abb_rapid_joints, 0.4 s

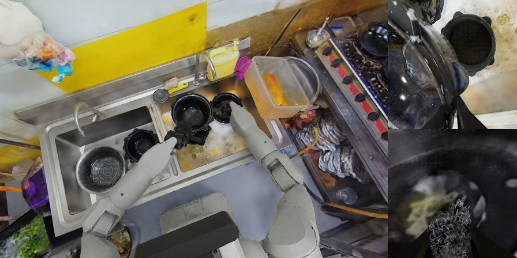R joints -17 -33 26 67 45 -23 49, 632 -404 76, 37 -12 -92, 88 -27 39, 36. L joints 37 22 -60 -109 -54 27 78, 506 -110 350, 37 -32 -87, -69 53 -49, 10. Camera 213 -40 1312, 28 -10 -95, -35 -94 0
T_ROB_R: MoveAbsJ [-17.4,-33.2,26.2,66.8,44.6,-23.5,49.4], vmax, fine, tool0;
T_ROB_R: g_MoveTo 36.2;
T_ROB_L: MoveAbsJ [36.5,22.0,-59.6,-108.6,-54.0,26.9,78.2], vmax, fine, tool0;
T_ROB_L: g_MoveTo 10.2;

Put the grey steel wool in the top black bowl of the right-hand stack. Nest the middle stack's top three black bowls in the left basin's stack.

T_ROB_R: MoveAbsJ [-16.9,-33.7,26.1,68.8,44.5,-24.6,50.4], vmax, fine, tool0;
T_ROB_R: g_MoveTo 51.4;
T_ROB_L: MoveAbsJ [34.5,33.9,-52.1,-116.2,-47.3,20.5,77.6], vmax, fine, tool0;
T_ROB_L: g_MoveTo 0.0;
